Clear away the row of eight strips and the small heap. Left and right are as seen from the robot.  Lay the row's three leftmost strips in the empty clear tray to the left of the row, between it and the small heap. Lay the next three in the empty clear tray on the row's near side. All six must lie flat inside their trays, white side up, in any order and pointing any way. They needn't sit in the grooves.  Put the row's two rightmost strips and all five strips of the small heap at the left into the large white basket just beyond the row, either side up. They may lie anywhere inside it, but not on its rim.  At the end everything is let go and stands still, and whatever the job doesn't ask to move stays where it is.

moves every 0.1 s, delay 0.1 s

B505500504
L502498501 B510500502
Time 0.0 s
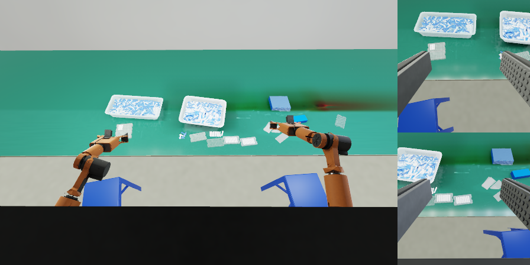C557 R602693389501570571600500499072e605645253 L404700378499567574600502499073e397647240 E500558

R498500500 L501498500 B515500501
L501498500 B518500500
L502498501 B520500500
L501498500 B520500500
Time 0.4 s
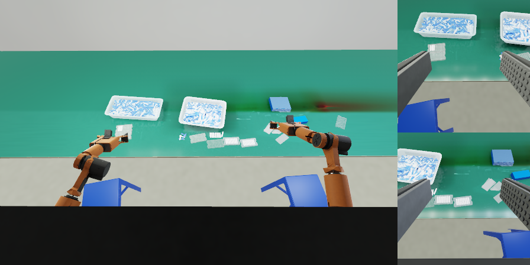C557 R597694390500570571600500500072e601646254 L399701378499568574600502500073e394648240 E500558

B520500500
B520500500
B520500500
B519500500
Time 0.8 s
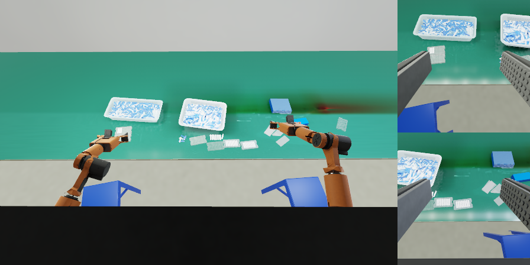C558 R599692388500570571600500500072e603645251 L401699376499567574600502500073e396647237 E500558

B519500500
B519500500
B520500500
B520500500
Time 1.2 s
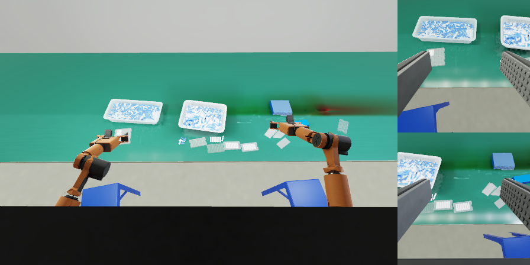C558 R597692387500570571600500500072e601645250 L399699375499567574600502500073e394647236 E500558

B520500500
B520500500
B520500500
B520500500
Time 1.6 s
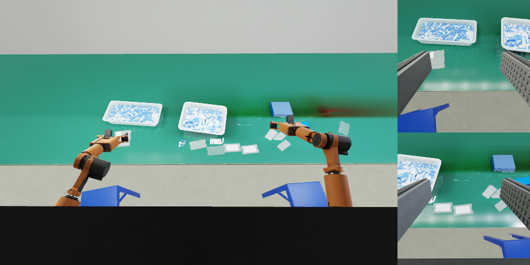C558 R600694388501570571600500499072e604646251 L403701377499567574600502500073e397648238 E500558

B520500500
B519500500
B519500500
B519500500
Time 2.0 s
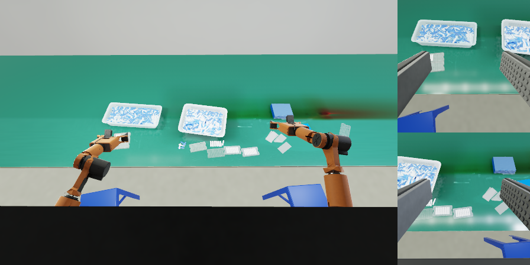C557 R599693390500570571600500500072e602646254 L401700379499567574600502500073e395648240 E500558

B520500500
B520500500
B520500500
B520500500
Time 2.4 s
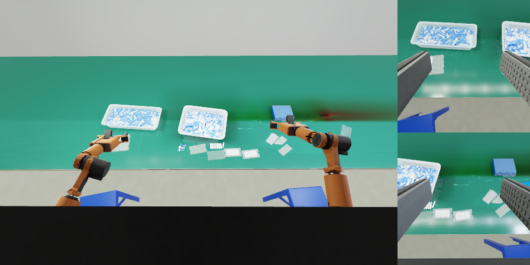C558 R599694386501570571600500499072e602647249 L401701374499567574600502500073e395649236 E500558

B520500500
B520500500
B520500500
B520500500
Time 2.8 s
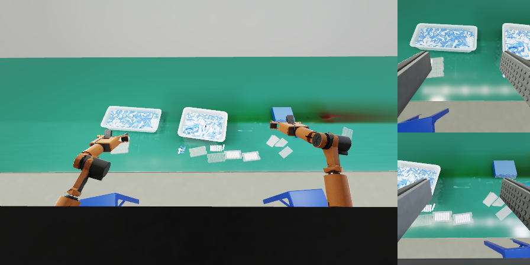C558 R600693393500570571600500501072e605645257 L403700380498567574600502501073e398647241 E500558

B519500500
B519500500
B519500500
B520500500
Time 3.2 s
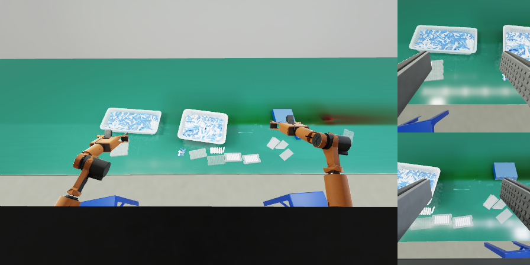C557 R601694389500570571600500500072e605646253 L403701376498567574600502501073e398648238 E500558

B520500500
B520500500
B520500500
B520500500
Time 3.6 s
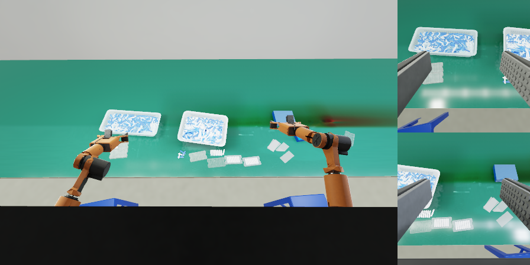C558 R594694386500570571600500500072e598647249 L396701374499567574600502500073e391649235 E500558

B520500500
B520500500
B519500500
B519500500
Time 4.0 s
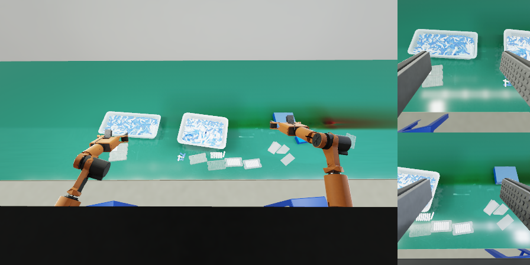C558 R599696388501570571600500499072e603648252 L402703377499567574600502500073e396650238 E500558

B519500500
B520500500
B520500500
B520500500
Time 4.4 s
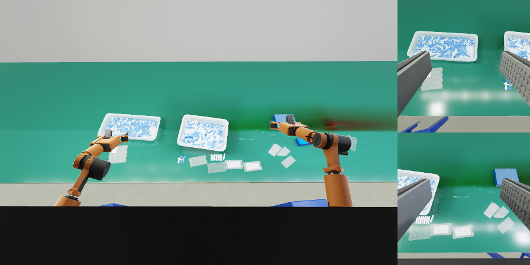C557 R597693390501570571600500499072e600646254 L399700379499567574600502500073e394648240 E500558

B520500500
B520500500
B520500500
B520500500
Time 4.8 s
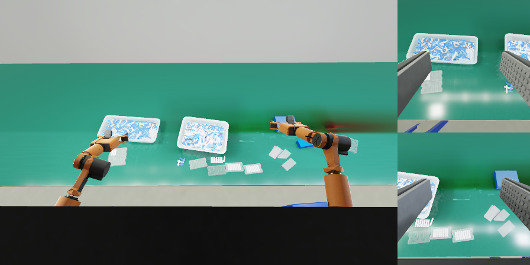C558 R600693385500570571600500500072e605645248 L403700372498567574600502501073e398647233 E500558

B519500500
B519500500
B519500500
B520500500
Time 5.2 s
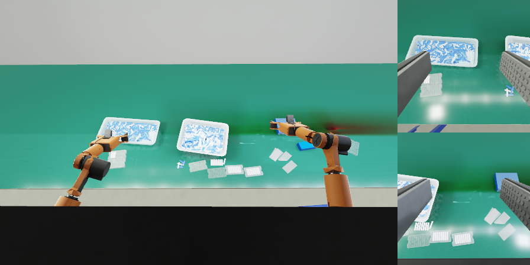C558 R601690388500570571600500500072e604642252 L403697377499567574600502500073e398644238 E500558

B520500500
B520500500
B520500500
B520500500
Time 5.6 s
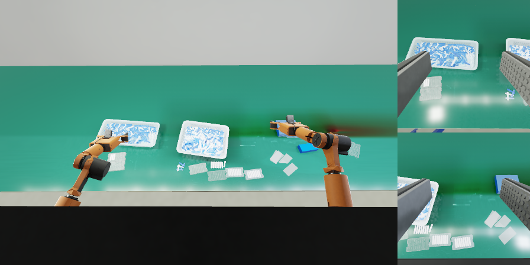C558 R597693390500570571600500501072e602646254 L400700377498567574600502501073e396648238 E500558

B520500500
B520500500
B520500500
B519500500
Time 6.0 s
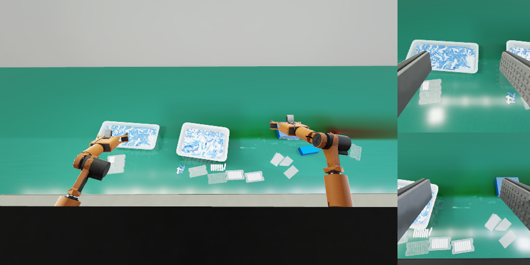C559 R600696388500570571600500501072e605649252 L402703375498567574600502501073e398651236 E500558

B519500500
B519500500
B520500500
B520500500
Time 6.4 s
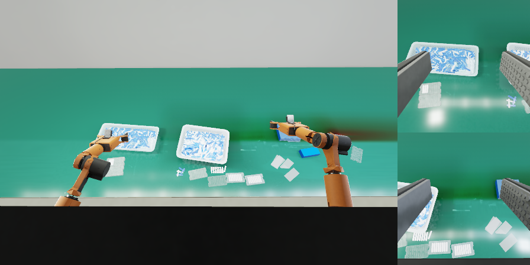C558 R600693388500570571600500500072e604646251 L402700376499567574600502500073e397648237 E500558

B520500500
B520500500
B520500500
B520500500
